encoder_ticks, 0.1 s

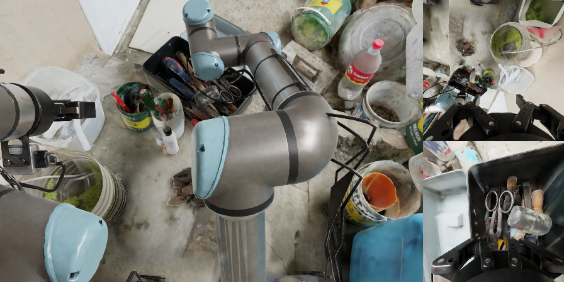R joints 97 -50 81 -123 -98 -38, 702 -23 187, 6 -14 -99, -70 70 -14, 40. L joints 72 -127 112 -103 -82 -16, 371 270 569, 48 0 -88, -1 100 0, 88. Camera 75 13 1112, 39 -3 -92, -3 -100 2
3156,1476,2964,653,929,1619,40,2869,604,3322,880,1120,1865,88

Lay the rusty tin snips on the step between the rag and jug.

3155,1482,2969,643,929,1619,40,2869,604,3322,880,1120,1865,88
